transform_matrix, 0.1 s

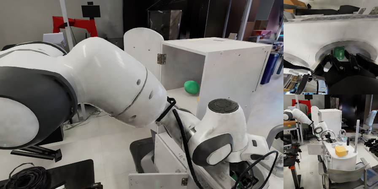R 828 -22 220, 39 -2 -92, -12 99 -7, 51. Camera 404 -304 733, 24 87 -43, 96 -27 0
matrix: -0.913 -0.115 0.392 0.828 -0.133 0.991 -0.017 -0.022 -0.386 -0.068 -0.920 0.220; gripper: 0.051

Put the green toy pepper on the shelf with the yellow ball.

matrix: -0.912 -0.107 0.397 0.830 -0.125 0.992 -0.019 -0.022 -0.392 -0.067 -0.918 0.220; gripper: 0.010
